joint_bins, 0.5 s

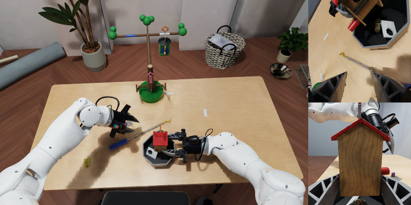R joints -48 -54 12 -54 66 -37 68, 403 -40 96, 2 100 -1, 100 -2 0, 50. L joints 46 -48 -37 -80 12 -22 -57, 490 80 98, 16 -65 -74, -67 48 -57, 36. Camera 5 -15 974, 57 1 -82, 1 -100 -1

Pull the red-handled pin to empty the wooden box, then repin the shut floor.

128 128 128 128 128 128 128 28 107 115 143 124 153 90 113 111
